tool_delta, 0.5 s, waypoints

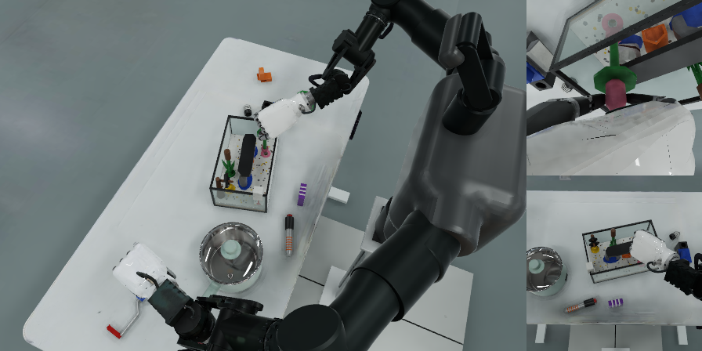R 3 857 660, -39 87 31, -62 0 -78, 19, tips -30 104 191, -31 158 203, -32 117 142, -51 122 141, -69 129 139. L -240 801 258, -10 90 42, -76 -34 55, 45, tips 11 91 200, 12 166 210, 20 115 147, 38 118 146, 56 125 146. Camera 1002, 0 86 51, 100 0 0

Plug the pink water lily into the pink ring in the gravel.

R506497508499500501481t500500500i500500500 L500500500500500500503t500500500i500499500
